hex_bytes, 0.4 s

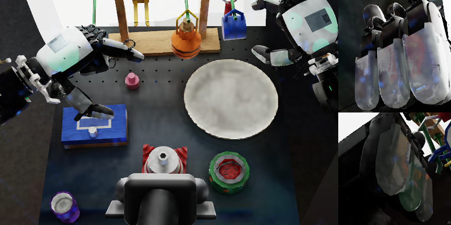R 172 696 575, -77 49 40, 8 70 -71, 67, tips 19 113 78, 23 23 87, 22 75 6, 41 72 -3, 58 70 -12. L -92 690 442, 88 35 -31, 45 -49 75, 94, tips 22 -131 79, 25 -12 89, 13 -78 8, 31 -76 -3, 47 -74 -14. Camera 859, -1 87 48, 100 1 0

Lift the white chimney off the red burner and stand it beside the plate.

7E98068248058017FC56E8008008008008008008008008008008008008008008006DD73C92FAC39599E215A8088218048077E2800800800800800800800800800800
